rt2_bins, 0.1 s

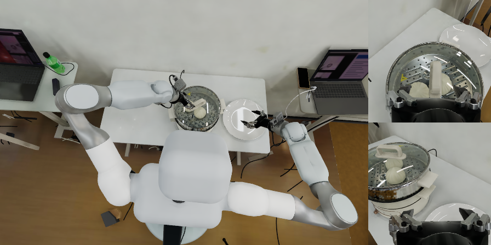R 454 -352 273, 52 53 -67, 71 -70 -1, 90. L 499 -13 323, 32 -43 -84, -79 -61 1, 88. Camera -18 -8 1359, 35 2 -94, 8 -100 1

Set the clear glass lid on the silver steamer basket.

0 128 128 128 128 128 128 0 124 139 130 126 126 131 0
